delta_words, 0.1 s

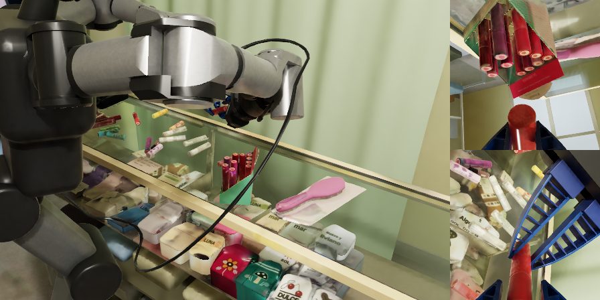R -3 436 1014, -45 47 76, 33 -70 63, 27. L -31 456 1058, 46 69 -56, 83 -11 55, 15. Camera 648, 0 48 88, 100 1 0

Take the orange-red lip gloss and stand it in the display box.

R near 1 tipaway 0 close 27 L up 1 tipaway 0 close 15
